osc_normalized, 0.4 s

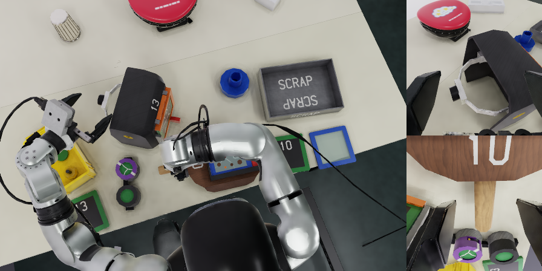R 231 39 80, 0 0 -100, -100 6 0, 56. L 379 182 223, 59 -72 -37, -77 -64 2, 82. Camera 81 20 955, 23 -7 -97, -28 -96 0

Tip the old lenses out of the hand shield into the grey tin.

[0.000, -0.004, -0.133, 0.024, -0.009, -0.001, -0.36, 0.000, 0.000, 0.000, 0.000, 0.000, 0.000, -1.00]
